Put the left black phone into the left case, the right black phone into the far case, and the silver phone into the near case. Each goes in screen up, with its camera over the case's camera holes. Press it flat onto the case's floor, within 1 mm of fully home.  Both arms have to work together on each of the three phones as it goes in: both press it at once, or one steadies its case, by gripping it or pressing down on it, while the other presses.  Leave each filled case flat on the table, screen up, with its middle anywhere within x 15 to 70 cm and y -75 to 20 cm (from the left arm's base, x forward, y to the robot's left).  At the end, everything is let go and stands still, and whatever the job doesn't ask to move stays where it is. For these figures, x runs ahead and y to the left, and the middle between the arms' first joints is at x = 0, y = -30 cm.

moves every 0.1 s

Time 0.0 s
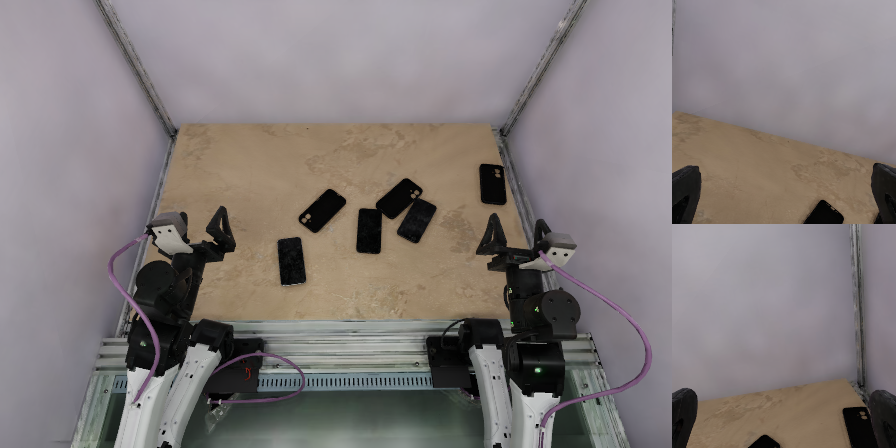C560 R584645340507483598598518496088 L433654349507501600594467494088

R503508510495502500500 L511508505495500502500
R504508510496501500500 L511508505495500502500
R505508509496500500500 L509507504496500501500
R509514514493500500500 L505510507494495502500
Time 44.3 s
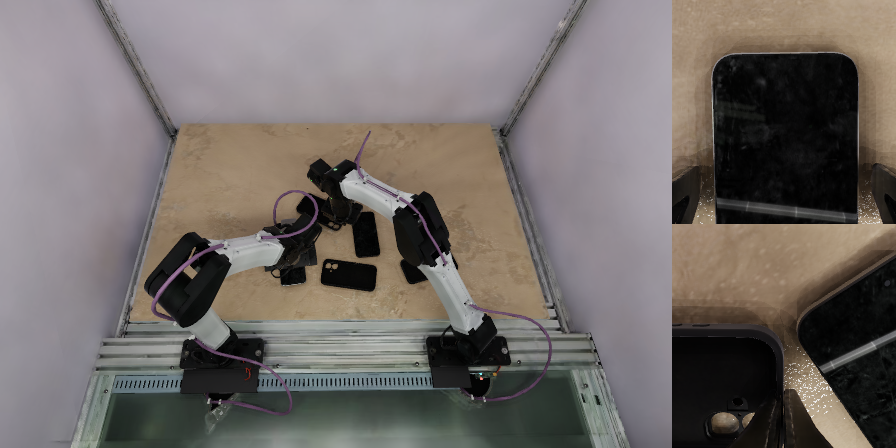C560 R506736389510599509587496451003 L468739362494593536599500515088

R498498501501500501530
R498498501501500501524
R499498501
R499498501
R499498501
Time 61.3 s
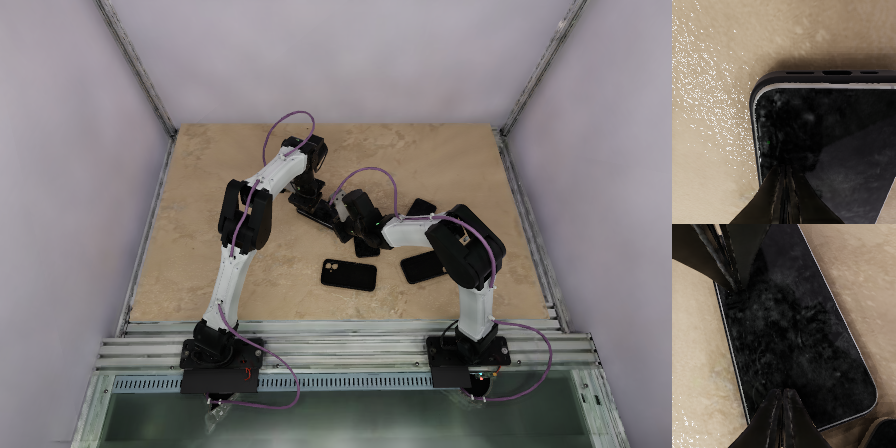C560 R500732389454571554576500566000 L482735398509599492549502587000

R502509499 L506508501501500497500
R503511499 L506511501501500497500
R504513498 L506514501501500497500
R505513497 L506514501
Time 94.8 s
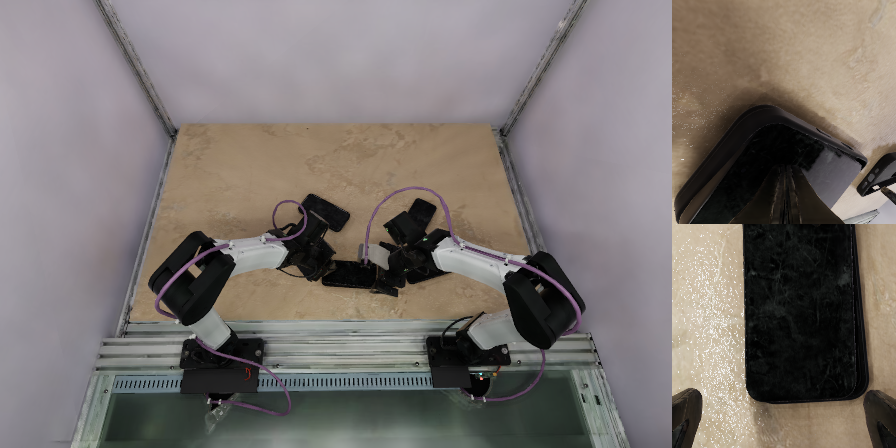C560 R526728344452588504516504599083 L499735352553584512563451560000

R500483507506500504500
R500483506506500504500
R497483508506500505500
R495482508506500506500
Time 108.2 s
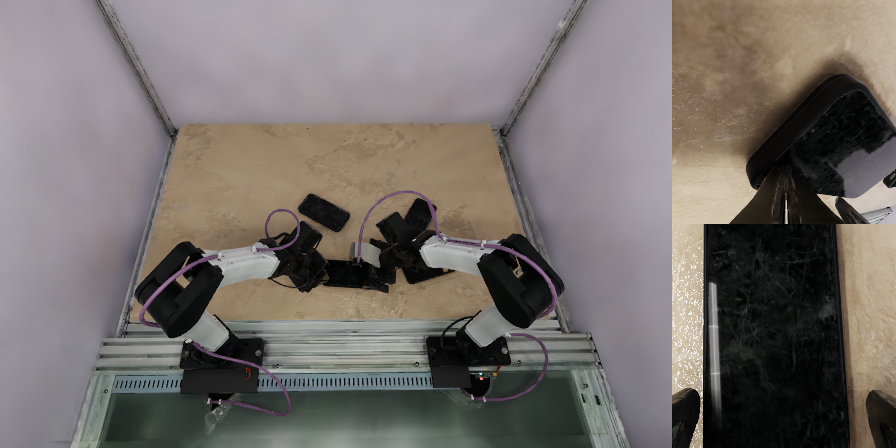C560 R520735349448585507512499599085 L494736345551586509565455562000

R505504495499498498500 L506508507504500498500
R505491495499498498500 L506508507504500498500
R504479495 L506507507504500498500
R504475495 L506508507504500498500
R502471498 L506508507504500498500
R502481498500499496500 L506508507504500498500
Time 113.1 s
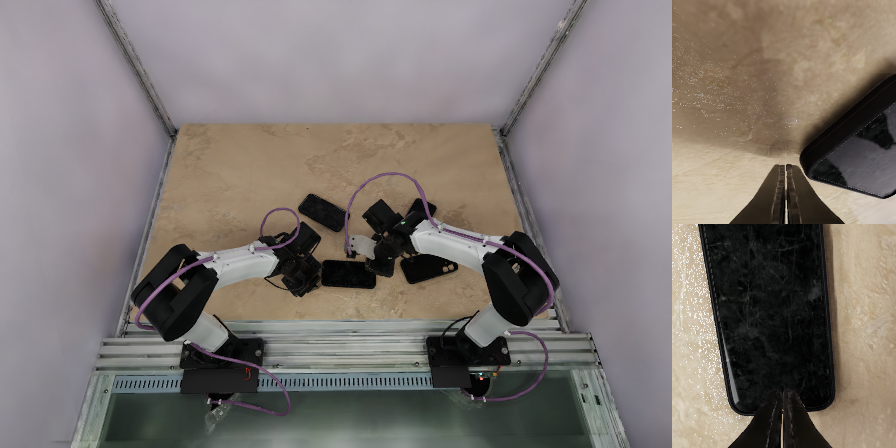C560 R523727350468595504521504598000 L488737340541591502568468565000

R522483523496528495500 L528468526513501486500
R521485522496529494500 L527469525513500487500
R521486522495529494500 L523476521511500489500
R522488523495530494500 L517485515508501491500
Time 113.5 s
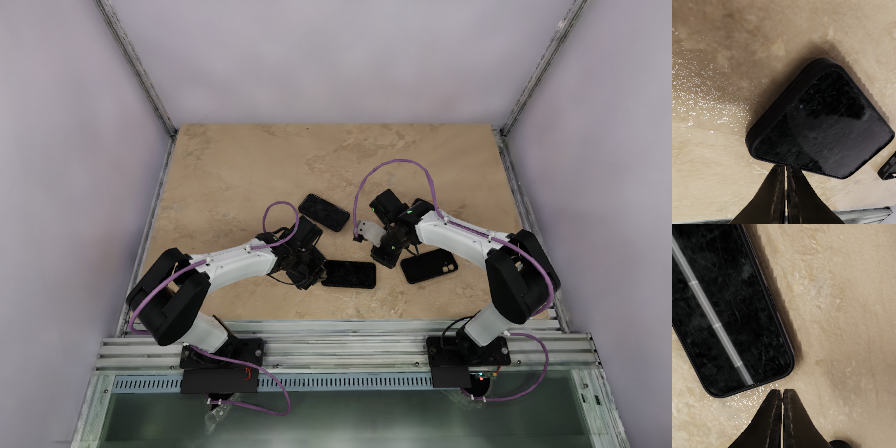C560 R528725356474596507546506589000 L493730344548587509566458562000

R522489523495530494500 L511493510505500494500
R523490522496530494500 L507497506503500496500
R523489522497530494500 L505498504502500498500
R523489522498530494500 L509493500500502499500
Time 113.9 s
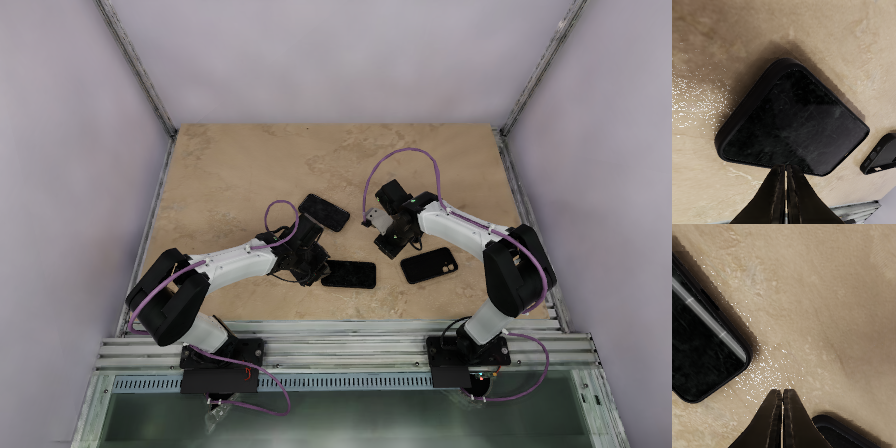C560 R534724362481598509568506573000 L495728347551585512564452560000

R523489523498530494500 L513486497499503501500
R522489521499528495500 L526483494498506503500
R520489520499527495500 L534486490497508505500
R518489517500523496500 L531497487495508508500
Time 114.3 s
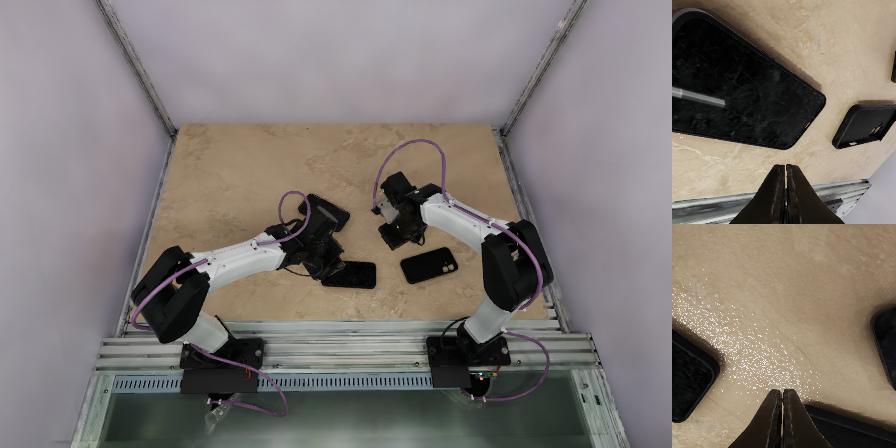C560 R538723367487599511583505555000 L505720348556582512565447555000

R517489517500522496500 L527504485494507511500
R518489517500522496500 L525505486494507512500
R517489516501521496500 L524503489495506511500
R518489517501522496500 L527501489495507510500
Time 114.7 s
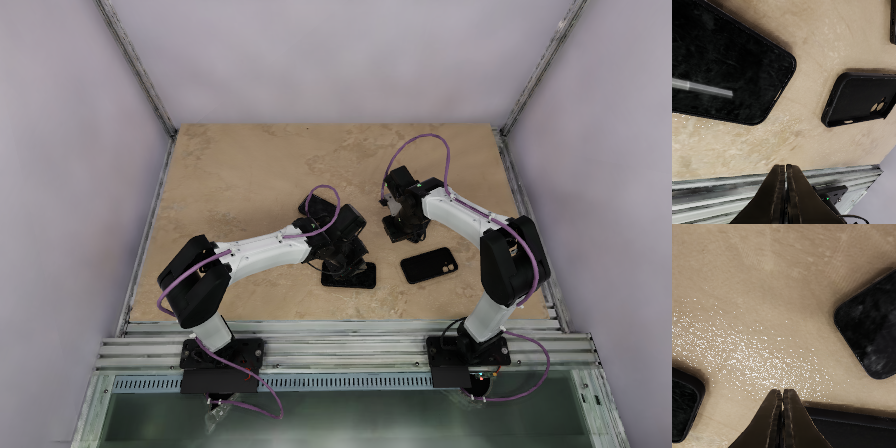C560 R542723371492599512593503536000 L519717345554584505573451548000

R519489517501522496500 L526502488495507511500
R518489517501521496500 L524503488495507511500
R520488519502524496500 L511507490496505510500
R522488520503526496500 L497512492496503510500
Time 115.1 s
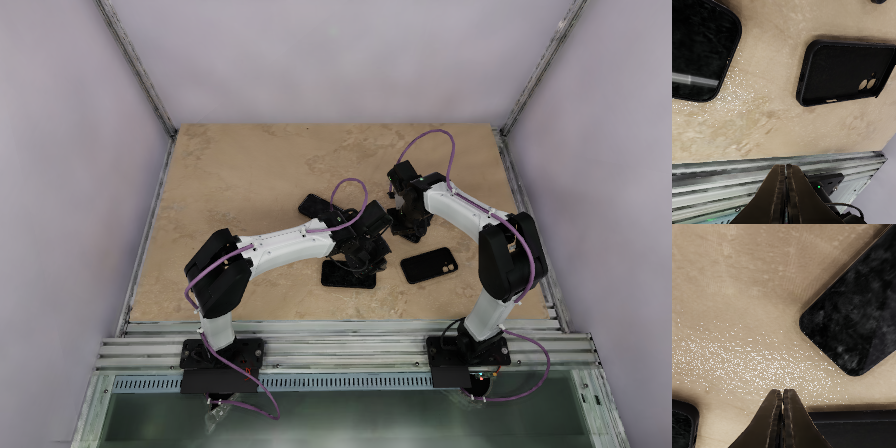C560 R545722376496599514598501518000 L530713343552585500577453544000

R524488522503529496540 L487515494496501510500
R525488523504530495540 L487514496497500509500
R526488523504531495540 L489513498498500507500
R526488523505531495540 L490512498498500507500
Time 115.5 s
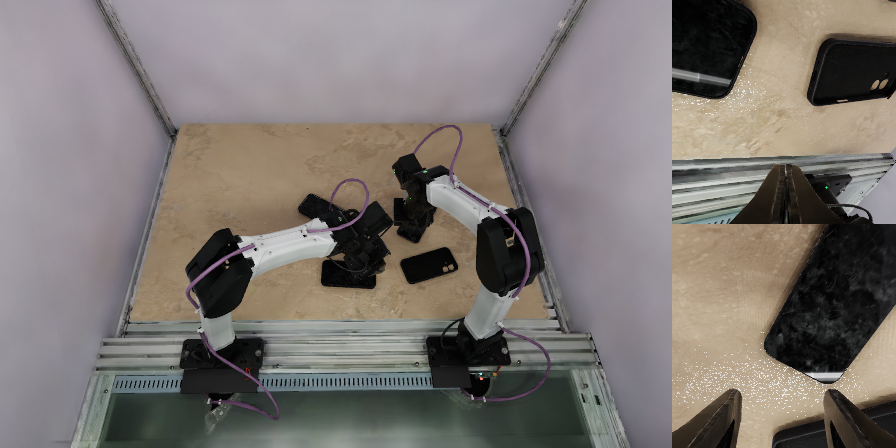C560 R550722381502599516600499495042 L529714342550587498578456544000

R525487522505529496540 L492511499498500506500
R524487520505527496531 L494509499499500504500
R521487516504523496510 L497504500
R517488512503517496500
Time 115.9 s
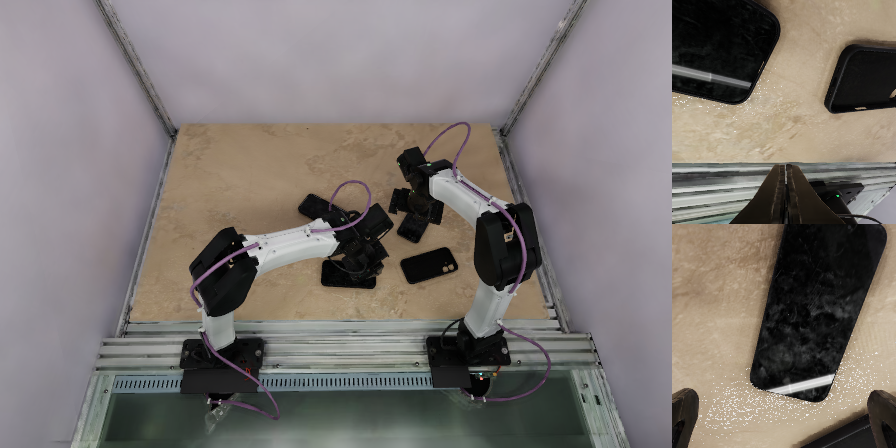C560 R554721386507598518596498471087 L527717342545589497580461545000

R515489510503514496500
R515489509503513496500
R515489510504513497500
R516488511504513497500
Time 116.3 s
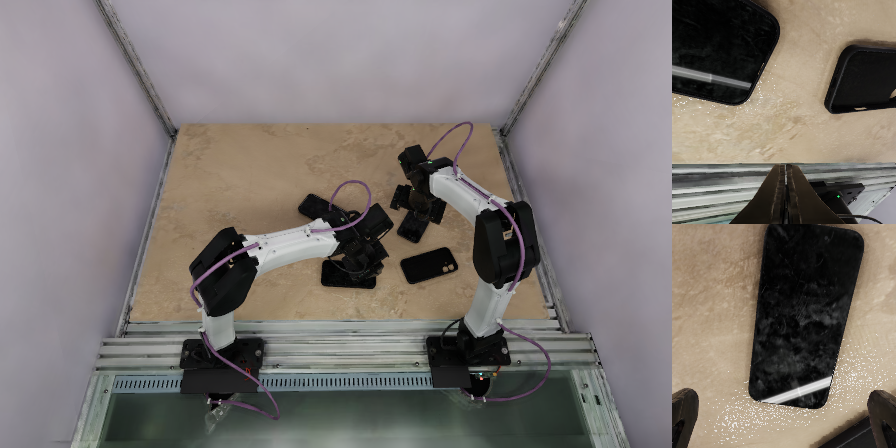C560 R556721388510598519592498460087 L527717342545589497580461545000

R516488511504513497500
R514488510503511496500
R512489508502508496500
R510489506502505496500
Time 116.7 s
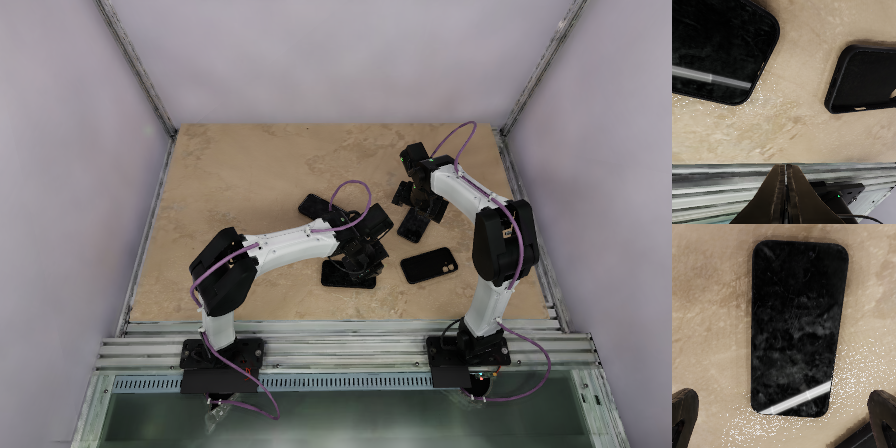C560 R558720390512597520588499452087 L527717342545589497580461545000

R510490504502504497500
R509490503502503497500
R509490503501503497500
R509490502501502497500
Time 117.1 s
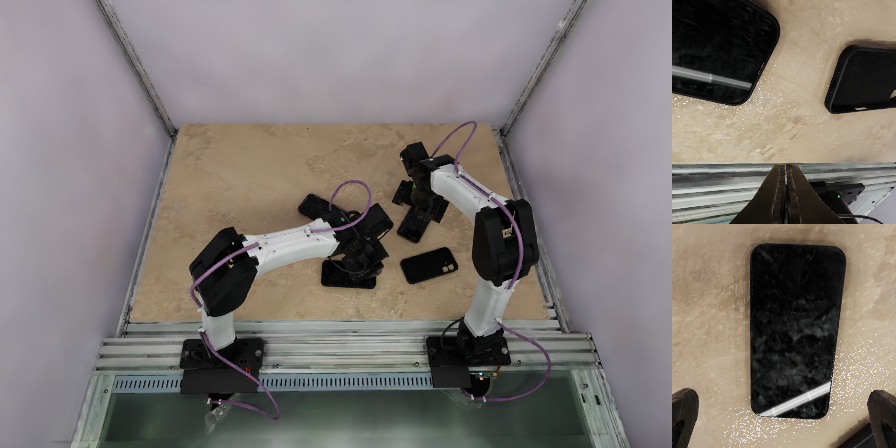C560 R558720391513597520587498451087 L527717342545589497580461545000

R508490502501502497500
R506493502501501498500
R503495501 L500498500
R501496500 L500498500
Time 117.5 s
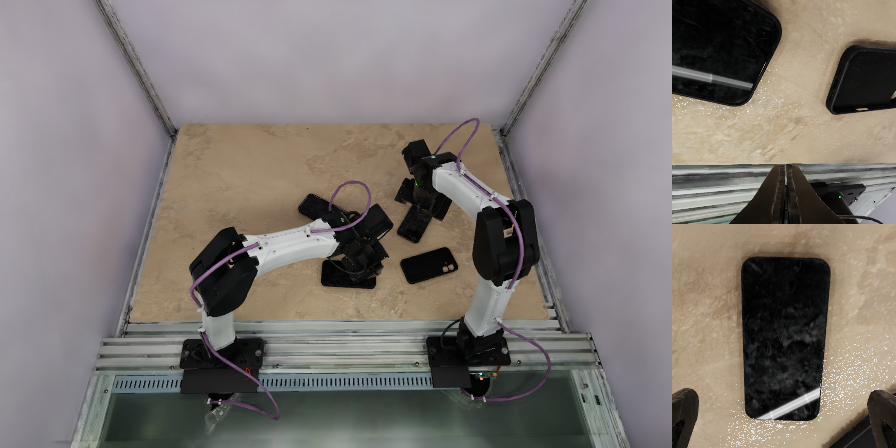C560 R560718391515597520586497450087 L527718342545589497580461545000

R500497501 L500498500
R499498501
R499498501
R499498501
R499498501
R499498501
R499498500
R499498500
R499498500
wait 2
R503511504501501500500
R506523509
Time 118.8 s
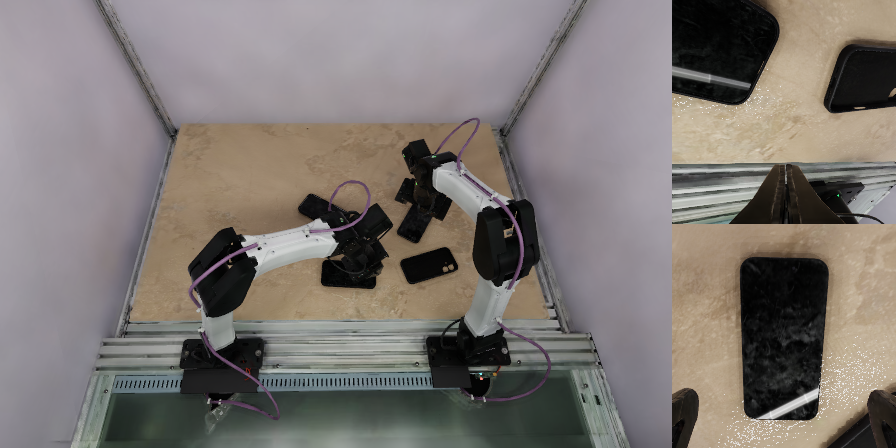C560 R560718392515597520586497449087 L527717342546589497580460545000

R506523508
R507533507
R506540504497500499500
R505544503496500499500
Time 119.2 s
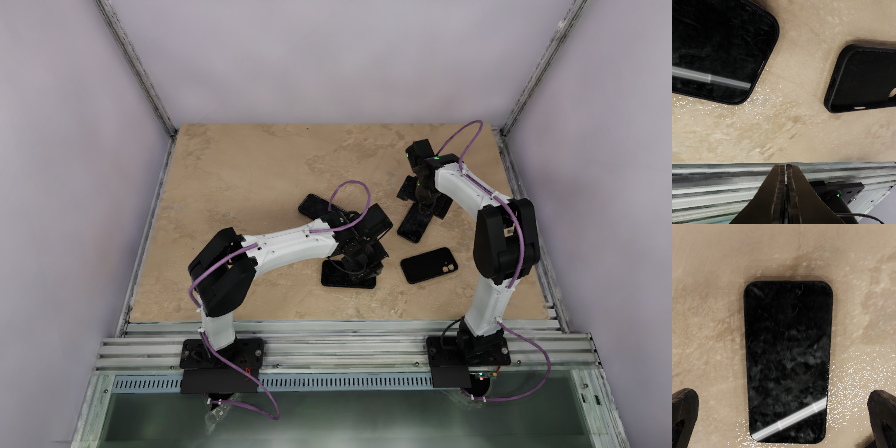C560 R562721395515596524585500447087 L527717342546589497580460545000

R504544501495500499500
R503538500496499499500
R502534499496499499500
R502532498496498499500
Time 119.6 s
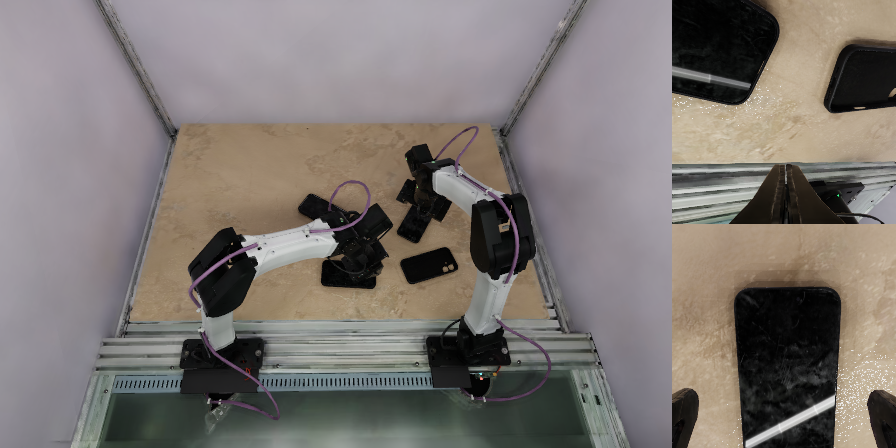C560 R563726396515596523584500446087 L527717342546589497580460545000

R502532496496498499500
R502532494495498499500
R502532493495499499500
R502531494495499499500
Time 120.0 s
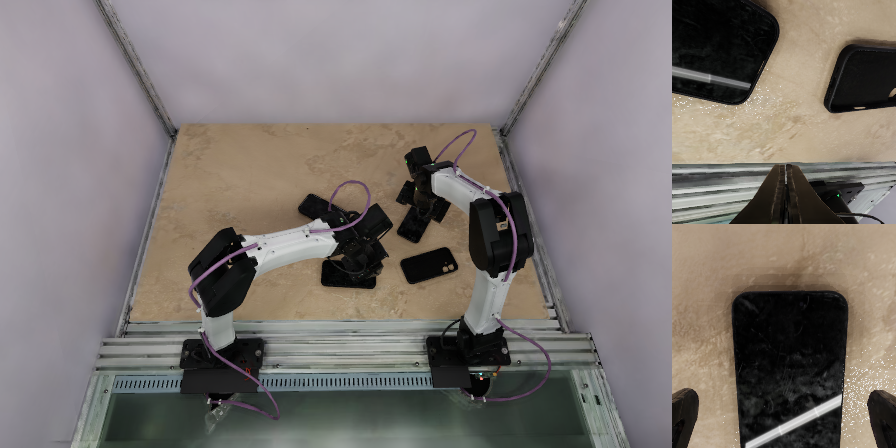C560 R563729397515596524585500447087 L527717342546589497580460545000

R502529493495499499500
R502526493495499499500
R502524492495499499500
R502523492495499499500
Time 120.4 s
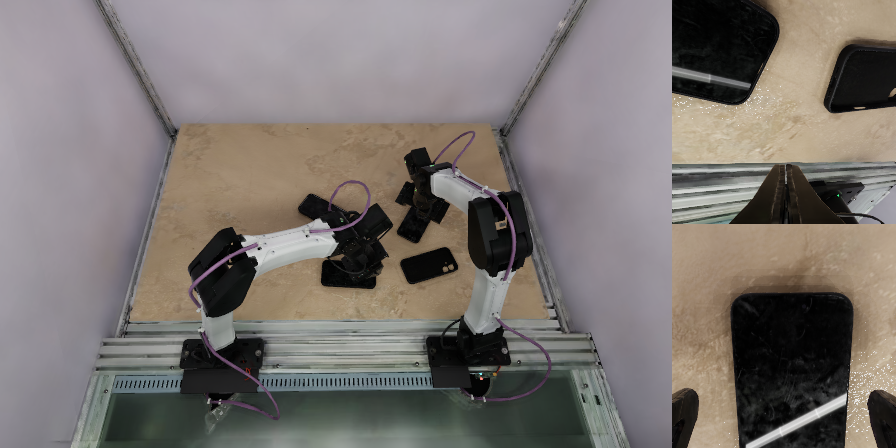C560 R563730397515596524584500447087 L527717342546589497580460545000

R502523492495499499500
R502523491495499499500
R502521492495499499500
R501513495497499499500
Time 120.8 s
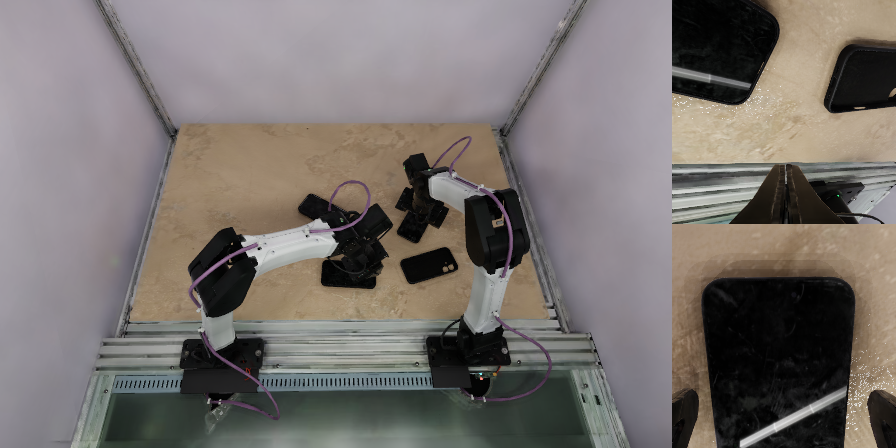C560 R563736395516597520585497447087 L527717342546589497580460545000

R499503499
R499498501
R499497501
R499498500
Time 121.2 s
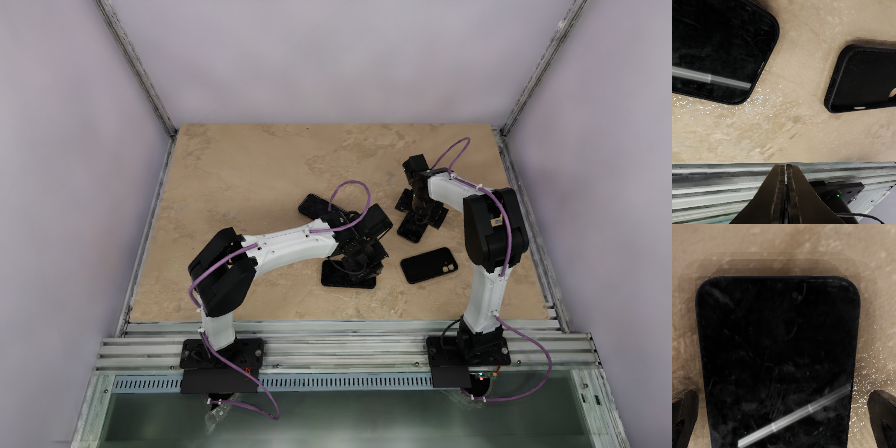C560 R563737395516597520585497447087 L527717342546589497580460545000

R499498500
R499498499
R499498499
R500498499
R500498500
R500498500
R499498500
R500497500500500500475
R500498500500500500475
R500498500500500500482
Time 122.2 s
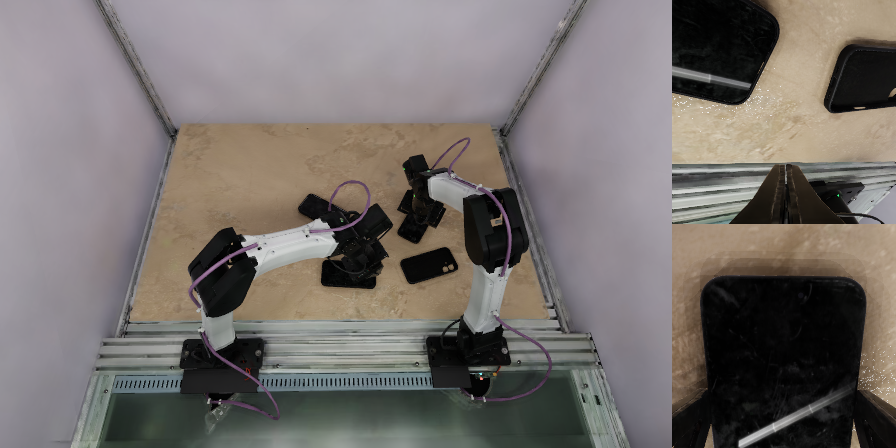C560 R563737395516597520585496447071 L527717342546589497580460545000

R500498500500500500491
R500498500500500500491
R500498500500500500491
R500486501 L501505499
R500475501 L501511499
R500465502 L501510499
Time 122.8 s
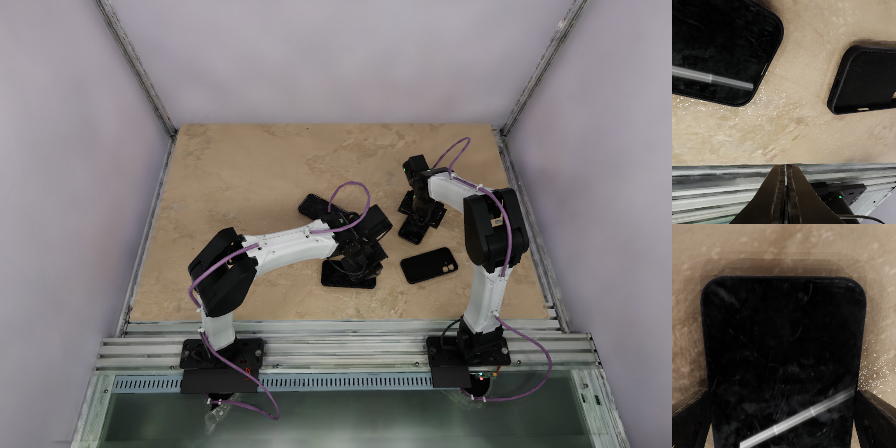C560 R564736394517597517585494447071 L526719341545589497580461545000

R498456506503500501490 L502507501
R497459501504504502490 L503503502
R497466492503509501490 L503502503
R497478478502517501490 L503503502
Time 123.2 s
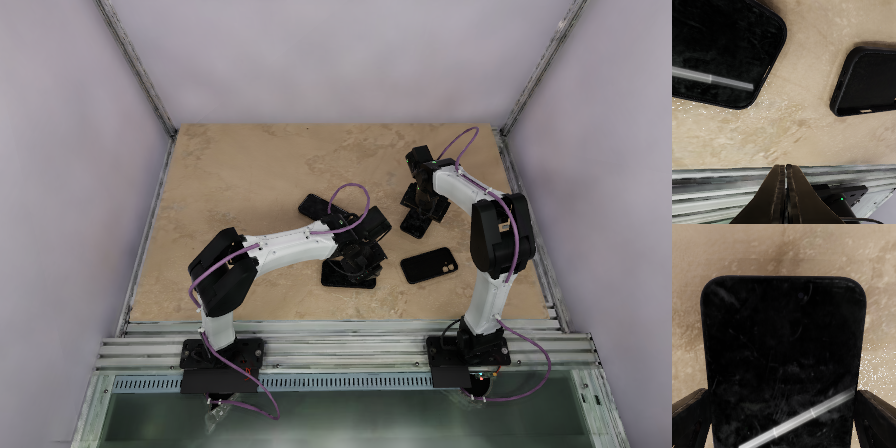C560 R564726393517597518583496445071 L527719341545589497580460545000

R497485468501523501490 L502503501
R496492461501527501490 L502503501
R498497457500529500490 L501503501
R501499458500531499490 L500503501
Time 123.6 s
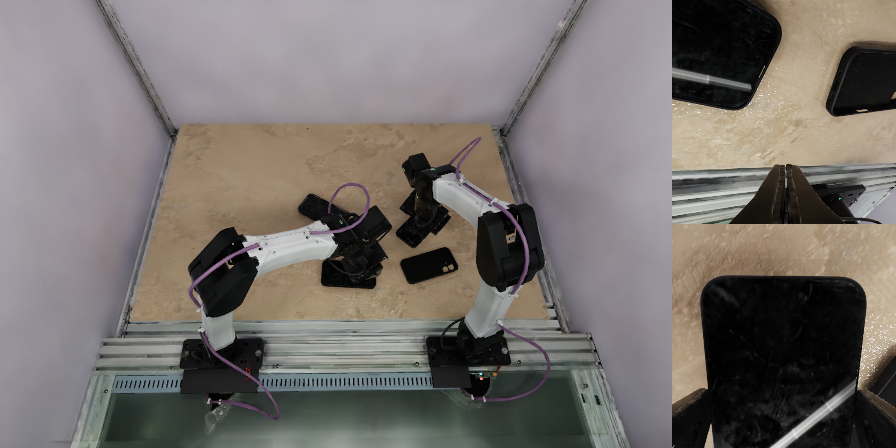C560 R562724384517597515572498431071 L527719342546589498580460545000

R501500460501532498490 L500504500
R501500459501533498490 L500503500
R501500459501532498490 L500503500
R503499471501525498490 L500503500
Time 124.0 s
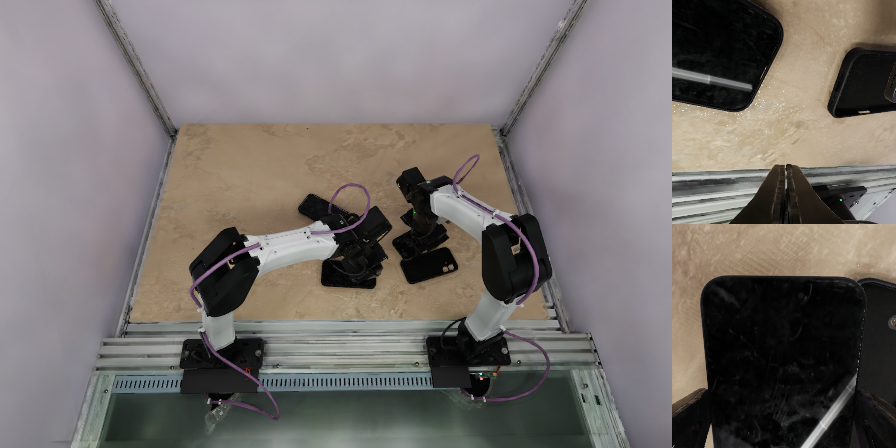C560 R561724370520598509549498413071 L527720342546589497580460545000

R504502474501523498490
R504504476501521498490
R503507474500520498490
R502505479500516498490
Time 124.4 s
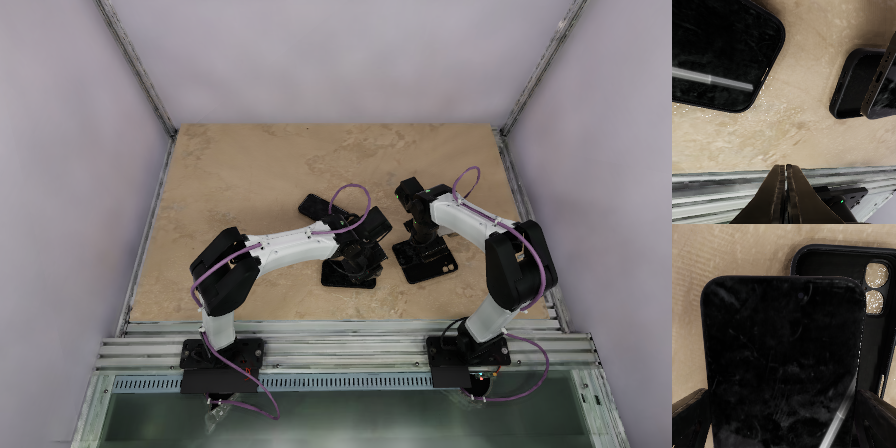C560 R561725364521598505533498406071 L527720342546589497580460545000

R504506487500511498490
R506508491500507498490
R507508493500504498490
R506508496501503498490
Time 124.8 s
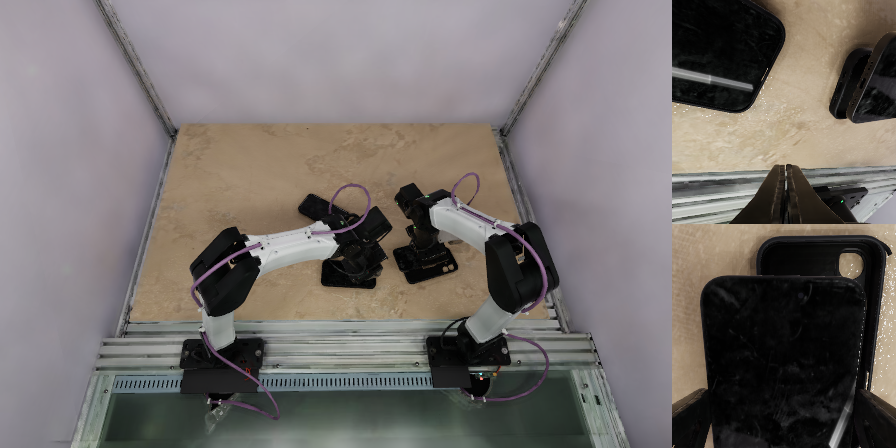C560 R562727360522597503528496404071 L527720342546589497580460545000

R505507499502503499490
R505507500502503499490
R506507499501502499490
R507507499
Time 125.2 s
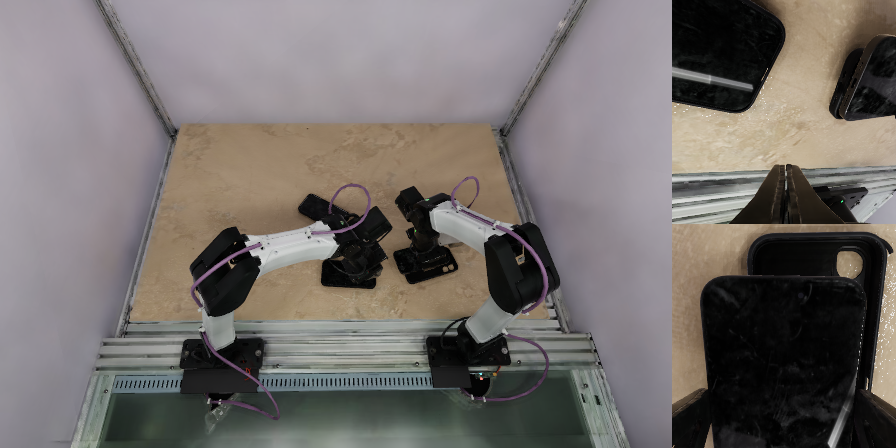C560 R562729360522597503527497404071 L527720342546589497580460545000

R506505500
R505503500
R504501501
R503500501
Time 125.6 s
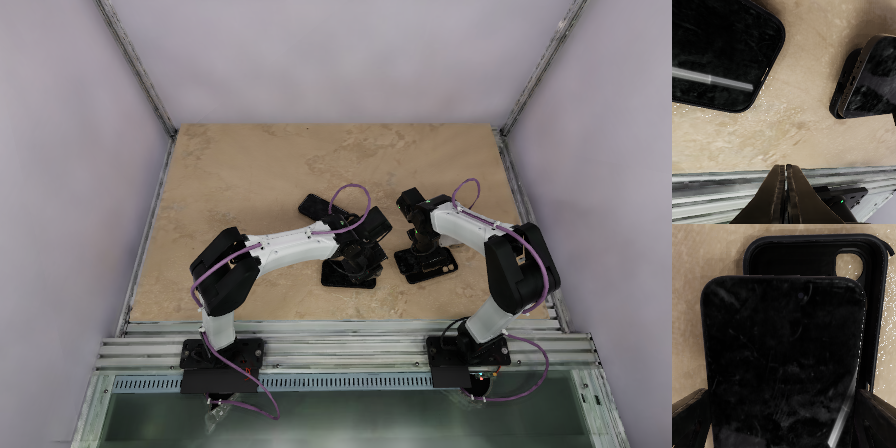C560 R563730360522597504527497404071 L527720342546589497580460545000

R504501500
R504501500
R504501500
R503500500
R502500500
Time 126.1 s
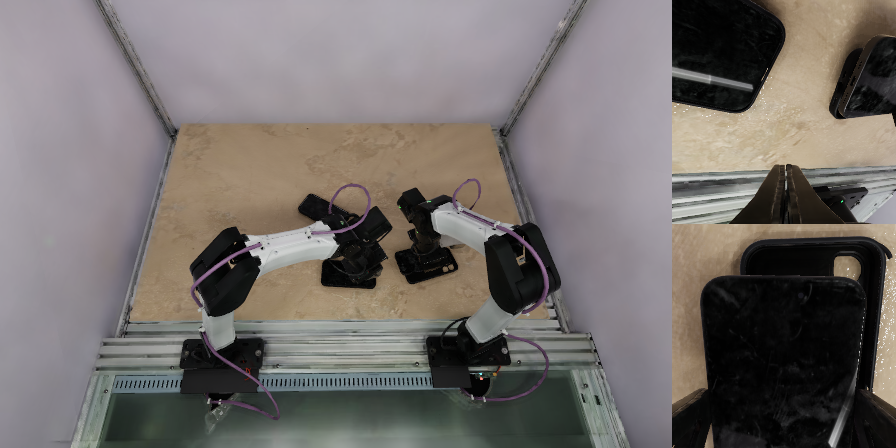C560 R563730359522597503526497404071 L527720342546589497580460545000

hold
hold
hold
hold
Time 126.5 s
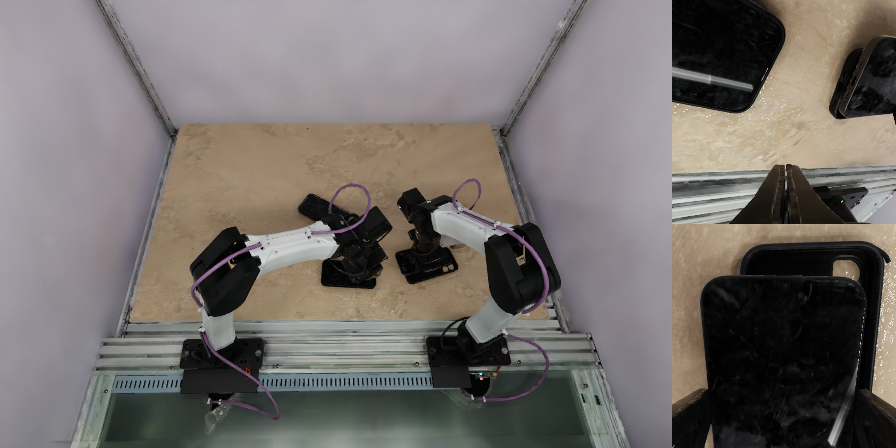C560 R564730359523597504526497404071 L527720342546589497580460545000

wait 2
R504501498
R508502496500499499490
R508503495
R509503496
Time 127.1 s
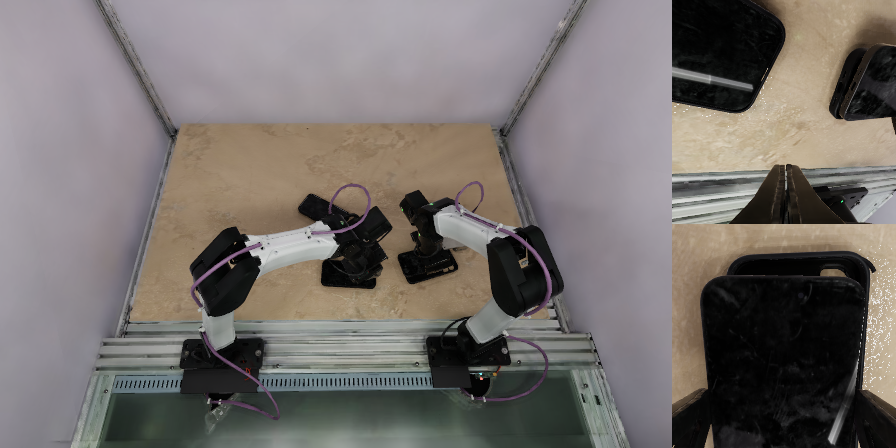C560 R566731358524597504525497403071 L527720342546589497580460545000

R507503498
R508503498501497500490
R506502499
R506502499500497500490
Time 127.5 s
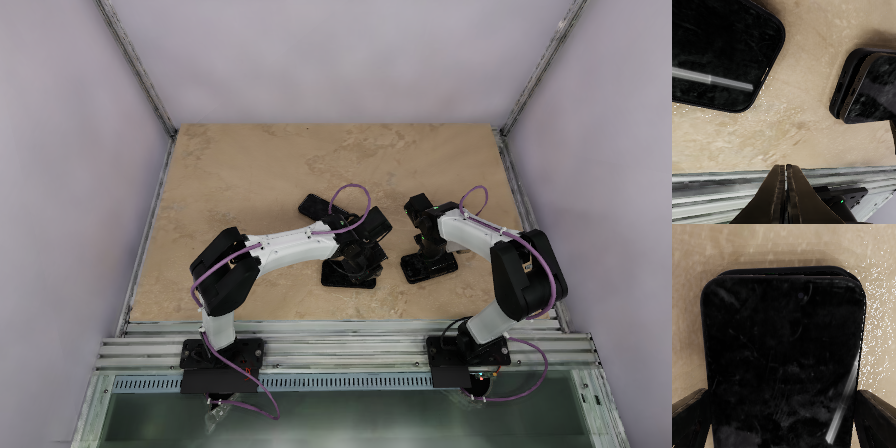C560 R568732357524597504526498403071 L527720342546589497580460545000

R505503500500497500490
R504504500
R503503499
hold
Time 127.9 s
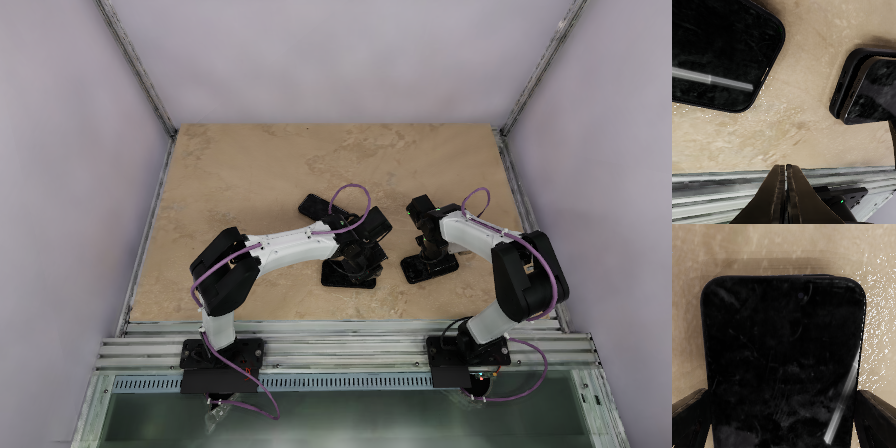C560 R569732356524597504526498404071 L527720342546589497580460545000

hold
hold
hold
hold
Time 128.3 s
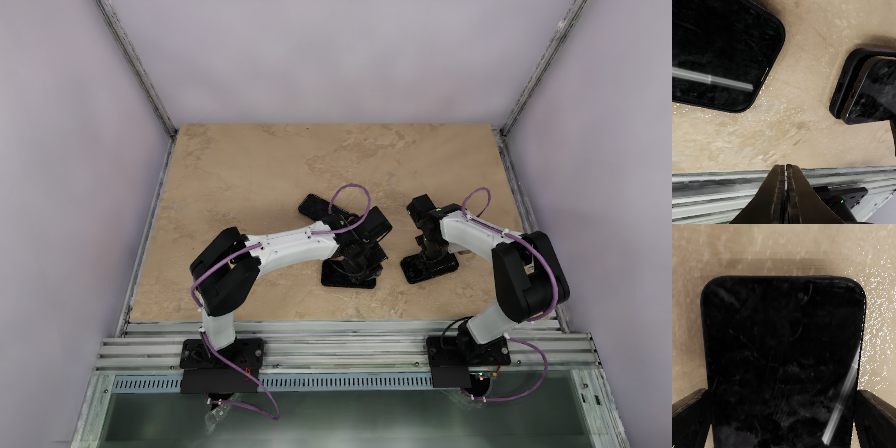C560 R569732357524597505527498404071 L527720342546589497580460545000

hold
hold
hold
hold
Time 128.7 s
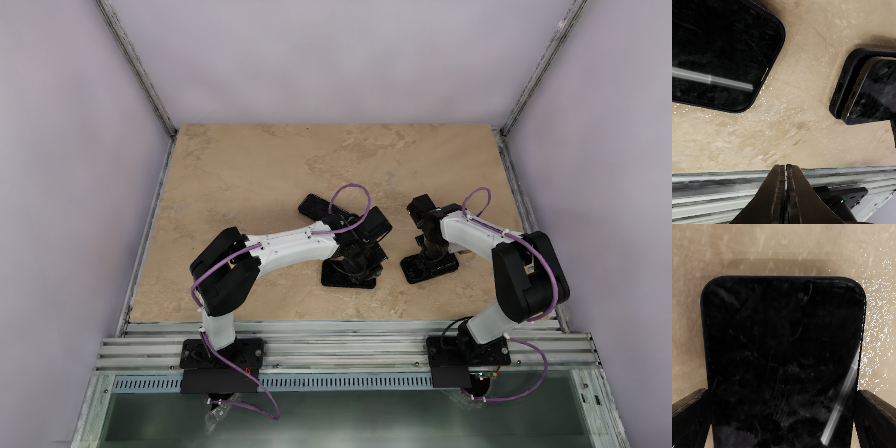C560 R569732357524597505528498404071 L527720342546589497580460545000

R499501500
hold
R499501500
R499501500
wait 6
R499501499
hold
hold
hold
hold
hold
